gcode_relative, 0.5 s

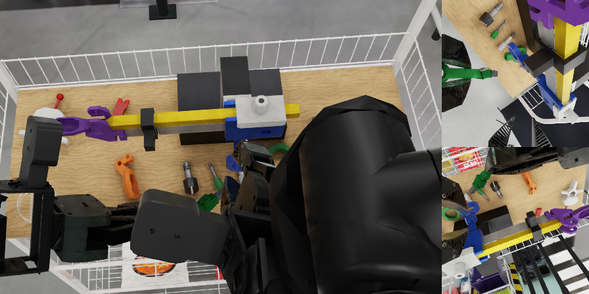R 474 3 210, 68 13 -72, 71 -33 62, 26. L 450 72 122, 17 -85 -50, -59 -50 63, 14. Camera 239 38 774, 43 -3 -90, -8 -100 0

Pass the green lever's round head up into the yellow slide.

T1 G91 G1 X-15.3 Y9.9 Z-33.4 A-9.4 B-4.9 C17.8 S26.2
T2 G91 G1 X-0.3 Y0.3 Z0.5 A-0.2 B-0.3 C-0.2 S0.0
